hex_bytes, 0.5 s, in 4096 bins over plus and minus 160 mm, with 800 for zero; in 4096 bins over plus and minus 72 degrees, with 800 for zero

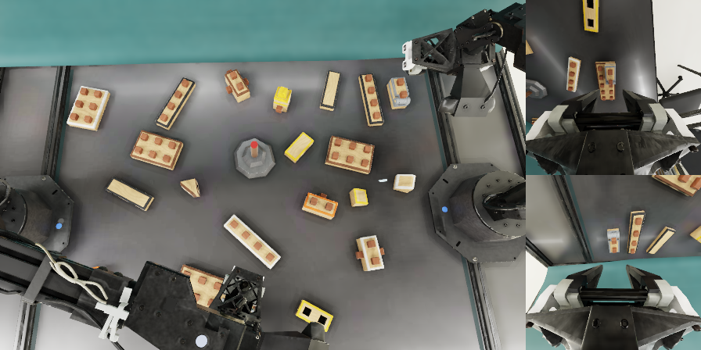R 325 583 405, -9 95 30, -100 -8 -4, 51. L -42 573 -59, -4 100 0, -33 -1 -95, 50. Camera 704, 1 96 29, 100 -1 0

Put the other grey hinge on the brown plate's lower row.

8827FE9CC81F82D7C32BB8048027FF8008008002C8
